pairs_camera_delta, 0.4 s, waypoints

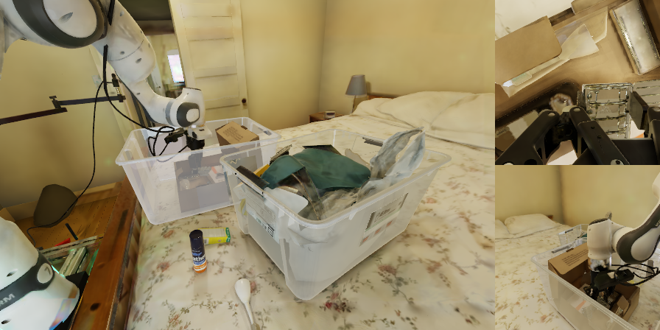R -228 20 905, -6 89 46, 6 -46 89, 47. Camera 431, -8 -89 -45

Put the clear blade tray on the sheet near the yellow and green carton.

position x=+6 y=-97 z=-119 rotation rx=+0.2 ry=-9.5 rz=-4.3 grip=-40
